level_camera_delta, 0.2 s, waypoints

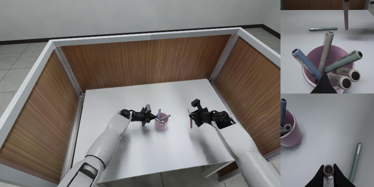R 304 716 455, -34 72 60, 82 -8 56, 14. L 93 773 476, 92 34 16, 17 1 -99, 0. Base. Camera 879, -1 75 66, 100 1 0

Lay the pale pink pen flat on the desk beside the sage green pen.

R517513506494516501494 L499502499499500501500 B500500500
